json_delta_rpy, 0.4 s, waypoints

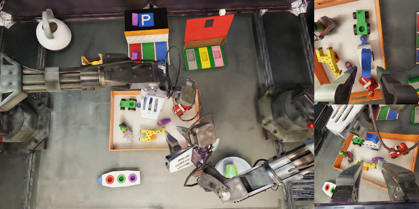R -58 -56 140, 68 47 -56, 36 -88 -31, 33. L 49 2 102, 1 -2 -100, 98 -20 1, 37. Camera -108 -17 725, 22 1 -98, -4 -100 -2

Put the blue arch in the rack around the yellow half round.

{"right": {"position": {"x": 0.4, "y": 0.6, "z": 0.3}, "rotation": {"roll": 0.0, "pitch": 0.0, "yaw": -0.6}}, "left": {"position": {"x": 0.6, "y": 2.6, "z": -15.3}, "rotation": {"roll": 1.4, "pitch": -0.1, "yaw": 0.8}, "grip": 0.60}}
